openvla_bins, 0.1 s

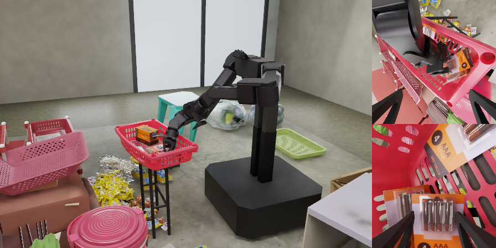R -106 163 1794, -24 92 -32, -1 33 95, 59. L 16 -16 1724, -55 59 60, 56 79 -25, 93. Camera 797, 0 -94 -34

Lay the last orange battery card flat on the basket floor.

129 128 127 128 128 128 154 128 128 128 128 128 128 240
